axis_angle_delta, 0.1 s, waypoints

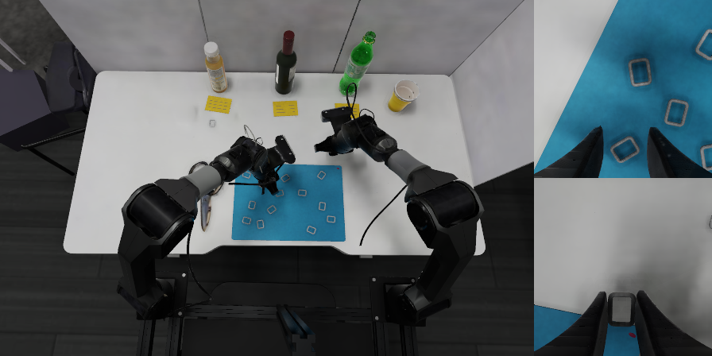R 412 -153 60, 24 5 -97, 22 -97 1, 19. L 320 37 56, 9 -21 -97, -89 -46 2, 30. Camera 40 47 912, 30 -1 -95, 2 -100 1

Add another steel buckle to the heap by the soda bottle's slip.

right position: 8.1 -4.5 -2.4; rotation: 0.00 0.10 -1.00 6.3; gripper: 0.6
left position: -3.6 -3.5 -1.4; rotation: -0.04 -0.04 -1.00 12.0; gripper: 3.2
